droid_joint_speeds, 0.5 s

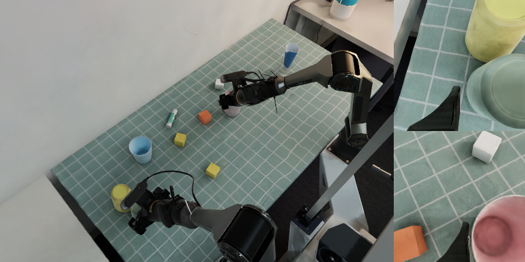R joints 36 110 -69 -47 46 94, 394 -148 72, 49 -28 -83, -45 -89 3, 73. L joints 10 82 -28 25 6 -27, 299 357 62, 54 13 -83, 21 -98 -2, 86. Camera -30 456 985, 39 -38 -84, -69 -72 0

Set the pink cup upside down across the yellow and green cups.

[-0.14, -0.23, -0.15, 0.56, 0.04, -0.49, 0.34, 0.08, -0.47, -0.26, -0.98, 0.81, 0.85, 0.14]
